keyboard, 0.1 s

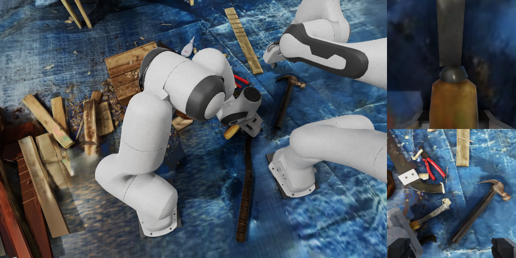R 354 653 566, 1 100 1, 97 -2 26, 78. L 216 954 433, 0 100 0, 71 0 -70, 37. Camera 970, 0 92 40, 100 0 0

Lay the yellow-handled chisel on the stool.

L> x10
